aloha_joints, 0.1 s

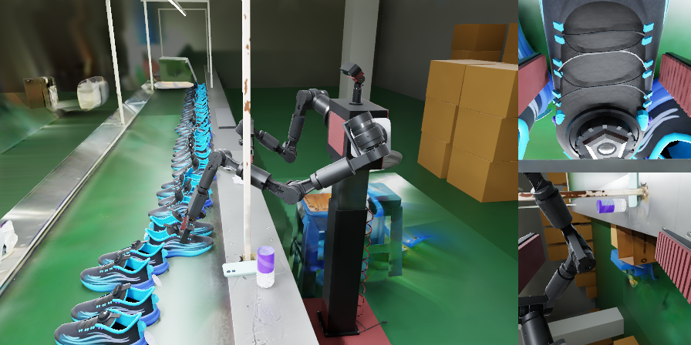R joints -78 93 126 -116 88 101 35, 411 -59 285, 6 96 -27, -2 -27 -96, 85. L joints 25 94 -95 -53 4 89 147, 721 303 64, 42 4 -91, -10 99 -1, 85. Camera 560 1711 847, -10 -93 -34, -99 11 0
[0.439, 1.646, -1.654, -0.927, 0.070, 1.562, 2.572, 0.99, -1.367, 1.620, 2.200, -2.016, 1.537, 1.764, 0.611, 0.99]

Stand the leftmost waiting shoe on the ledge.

[0.436, 1.647, -1.649, -1.015, 0.067, 1.654, 2.573, 1.00, -1.367, 1.620, 2.200, -2.016, 1.537, 1.764, 0.611, 1.00]
